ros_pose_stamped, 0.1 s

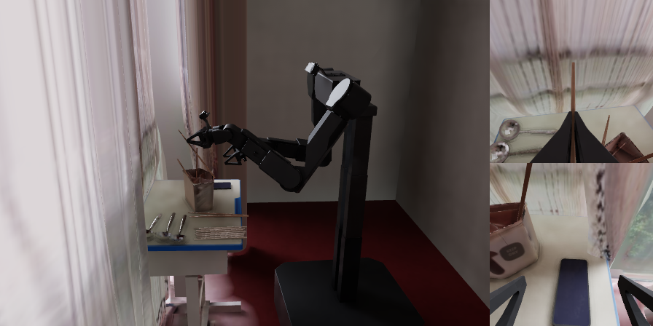R 444 -230 145, 92 1 -38, 2 -100 1, 99. L 606 52 329, 94 -23 -24, -23 -97 3, 3. Camera 549 1788 861, -9 -93 -34, -100 10 0
right_pose: {position: {x: 0.4435, y: -0.2297, z: 0.1449}, orientation: {x: -0.832, y: -0.009, z: -0.555, w: 0.001}}
right_gripper: {position: 0.0993}
left_pose: {position: {x: 0.6059, y: 0.0519, z: 0.3288}, orientation: {x: 0.783, y: -0.082, z: 0.611, w: 0.084}}
left_gripper: {position: 0.0026}

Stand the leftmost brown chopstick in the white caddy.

right_pose: {position: {x: 0.4445, y: -0.2294, z: 0.1478}, orientation: {x: -0.832, y: -0.009, z: -0.555, w: 0.001}}
right_gripper: {position: 0.0991}
left_pose: {position: {x: 0.6228, y: 0.0143, z: 0.3437}, orientation: {x: 0.749, y: -0.093, z: 0.648, w: 0.097}}
left_gripper: {position: 0.0000}
